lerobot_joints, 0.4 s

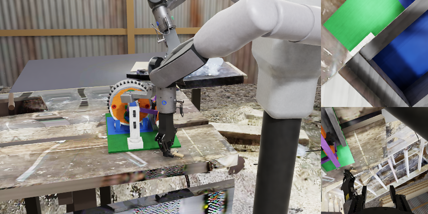R joints 125 29 -126 -92 -98 -39 -64, 340 -14 219, -32 45 -84, -94 0 35, 45. L joints -103 33 128 -94 -133 54 25, 409 163 9, -2 -1 -100, -58 -82 2, 10. Camera 489 1137 531, -6 -93 -36, -100 6 0
{"right_j1.pos": 124.6, "right_j2.pos": 29.3, "right_j3.pos": -126.4, "right_j4.pos": -92.2, "right_j5.pos": -98.3, "right_j6.pos": -39.3, "right_j7.pos": -63.6, "right_grip.pos": 64, "left_j1.pos": -103.0, "left_j2.pos": 33.3, "left_j3.pos": 128.3, "left_j4.pos": -93.7, "left_j5.pos": -132.5, "left_j6.pos": 54.3, "left_j7.pos": 25.2, "left_grip.pos": 14}

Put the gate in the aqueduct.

{"right_j1.pos": 124.6, "right_j2.pos": 29.3, "right_j3.pos": -126.4, "right_j4.pos": -92.2, "right_j5.pos": -98.3, "right_j6.pos": -39.3, "right_j7.pos": -63.6, "right_grip.pos": 65, "left_j1.pos": -106.5, "left_j2.pos": 34.2, "left_j3.pos": 128.1, "left_j4.pos": -95.6, "left_j5.pos": -135.0, "left_j6.pos": 55.9, "left_j7.pos": 26.3, "left_grip.pos": 0}
